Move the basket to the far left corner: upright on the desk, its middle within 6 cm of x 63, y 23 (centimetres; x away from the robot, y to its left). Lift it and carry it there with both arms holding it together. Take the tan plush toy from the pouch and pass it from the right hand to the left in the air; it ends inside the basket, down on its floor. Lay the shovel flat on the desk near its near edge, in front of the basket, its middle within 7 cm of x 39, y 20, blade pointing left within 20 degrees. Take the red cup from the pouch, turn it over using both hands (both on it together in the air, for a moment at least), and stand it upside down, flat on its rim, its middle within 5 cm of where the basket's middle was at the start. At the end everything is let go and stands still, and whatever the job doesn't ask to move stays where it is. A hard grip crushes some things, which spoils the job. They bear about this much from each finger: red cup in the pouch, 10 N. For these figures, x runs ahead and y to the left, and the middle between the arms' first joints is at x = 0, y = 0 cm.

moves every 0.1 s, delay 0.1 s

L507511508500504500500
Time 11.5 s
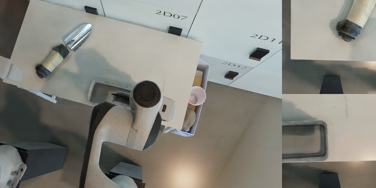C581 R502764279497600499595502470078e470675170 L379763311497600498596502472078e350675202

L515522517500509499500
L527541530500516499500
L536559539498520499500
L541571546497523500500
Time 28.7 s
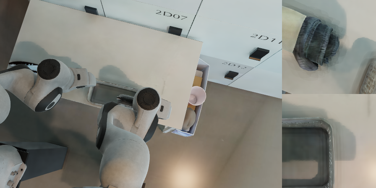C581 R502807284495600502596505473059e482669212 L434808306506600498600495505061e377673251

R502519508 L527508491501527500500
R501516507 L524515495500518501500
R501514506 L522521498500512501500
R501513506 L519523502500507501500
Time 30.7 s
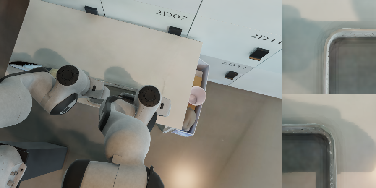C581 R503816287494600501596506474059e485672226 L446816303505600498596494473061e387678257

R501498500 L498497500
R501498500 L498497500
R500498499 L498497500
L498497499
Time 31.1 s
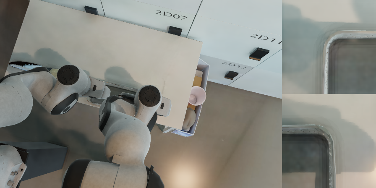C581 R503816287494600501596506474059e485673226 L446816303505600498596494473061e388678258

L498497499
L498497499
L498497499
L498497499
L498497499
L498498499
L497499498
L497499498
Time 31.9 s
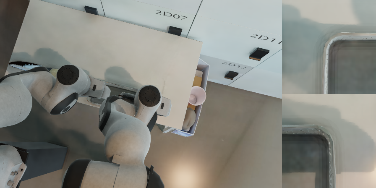C581 R503816288494600501596506474059e485673226 L446816303505600498596494474061e387678257

L498500499
hold
hold
hold
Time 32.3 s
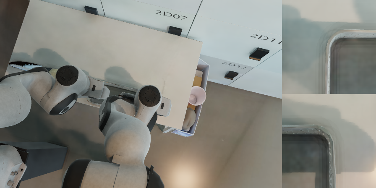C581 R503816288494600501596506474059e485673226 L446816303505600498596494473061e387677257

R502507503500499500471 L503509504500500500470
R504516507500499500471 L505518508500500500470
R505522507500500500484 L505524508500500500485
R504529508499500499506 L506530508500500500507
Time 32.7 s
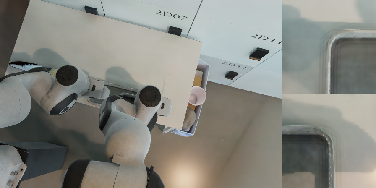C581 R503816288494600502596506474025e485673226 L446816303505600498596495474025e387678257

R503531507 L506531508
R502530508 L507529508
R502527508 L507524508
R503523509 L508520508
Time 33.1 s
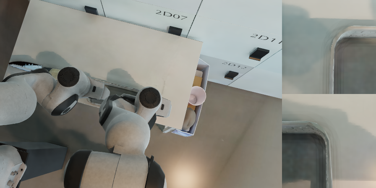C581 R503821287495600502596506474030e485674231 L445821303505600498596495474031e391680260

R503520508 L507517508
R504518508 L507515507
R504516507 L507513507
R504515507 L506512506
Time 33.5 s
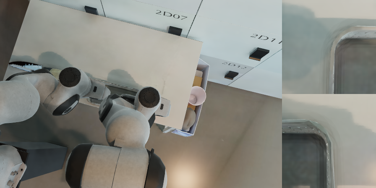C581 R503823288495600502596505474030e486676234 L446824303504600498596495474031e392682262

R503514507 L506511506
R503513507 L506511506
R503513507 L506511506
R503513507 L506511506
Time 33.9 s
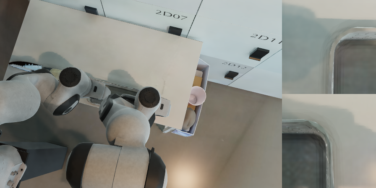C581 R503823288495600502596505474030e486676235 L446824304505600499596495474031e393682262

R503513505 L504509504499500500470
R502511503 L503505503499500500470
R501508501 L502501501499501499486
R500503500 L500498499
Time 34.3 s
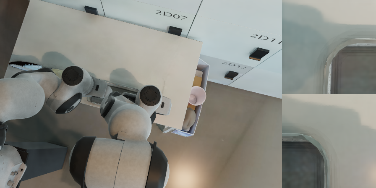C581 R504826289495600501596505474030e487678239 L447827305505600498596495474003e395684264

L499499497
R499496499 L499499497
R499496499501500500470 L499499497
R499496499501500500470 L499499497
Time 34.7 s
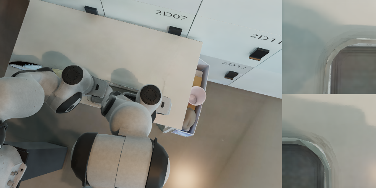C581 R504828290495600501596505474022e488679240 L447827306505600498596494473003e395684265

R499496498501500500486 L499499497
R498496498 L500498497
R498496498 L500498497
R498496498 L500498497
R498496498 L500498497
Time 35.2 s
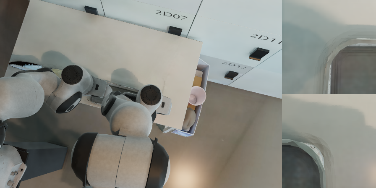C581 R505828290495600501596505474003e488679240 L447827306505600498596494473003e395684265

R498496498 L500498497
R498497498 L500498497
R498497498 L500498497
R498498499 L500498497
